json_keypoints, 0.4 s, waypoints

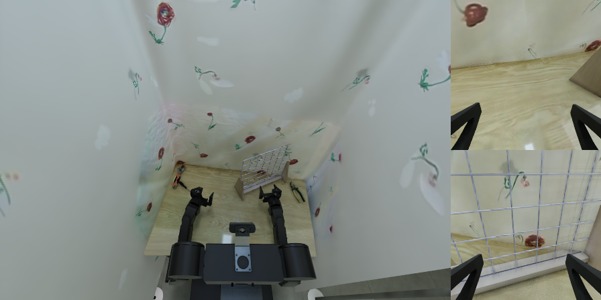R 477 -218 148, 99 14 -6, 14 -99 0, 91. L 444 188 138, 88 -35 -32, -37 -93 1, 99. Camera -115 67 1217, 65 0 -76, 1 -100 1
{"right": {"points": [358.5, -234.5, 154.4, 469.3, -162.4, 147.8, 485.0, -272.6, 147.6]}, "left": {"points": [338.3, 230.4, 175.6, 422.2, 132.7, 138.3, 466.1, 243.7, 137.3]}}

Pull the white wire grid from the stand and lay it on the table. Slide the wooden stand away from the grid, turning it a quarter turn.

{"right": {"points": [412.1, -255.0, 131.0, 506.2, -171.1, 165.6, 537.3, -270.3, 165.7]}, "left": {"points": [391.8, 173.3, 185.1, 426.2, 48.2, 151.7, 513.8, 129.2, 151.3]}}
